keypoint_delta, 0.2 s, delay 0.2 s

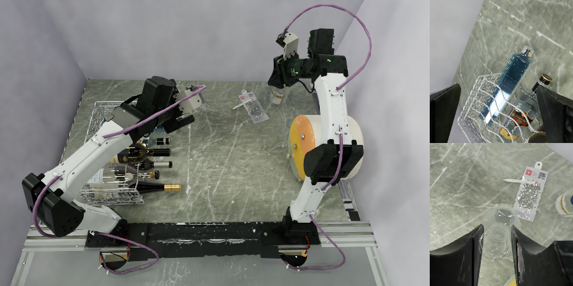R 224 619 642, -55 59 59, 76 6 65, 29. L -123 646 533, 29 57 77, 47 62 -63, 86. Camera 931, 3 85 52, 100 -4 0

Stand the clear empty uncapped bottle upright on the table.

R524497500564502555527497508 L456497526443539471487524494
